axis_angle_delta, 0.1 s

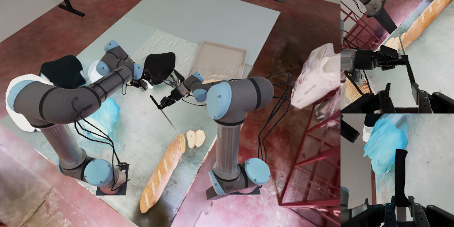R 433 96 196, -32 76 -57, 39 -44 -81, 28. L 520 168 307, -23 -54 -81, -31 83 -47, 46. Camera -170 15 1193, 49 2 -87, 0 -100 -2

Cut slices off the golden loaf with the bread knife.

right position: 2.2 -2.1 0.8; rotation: 0.31 0.42 -0.85 17.6; gripper: 0.0
left position: -1.0 -2.5 -3.7; rotation: -0.37 0.66 -0.65 0.1; gripper: 4.5
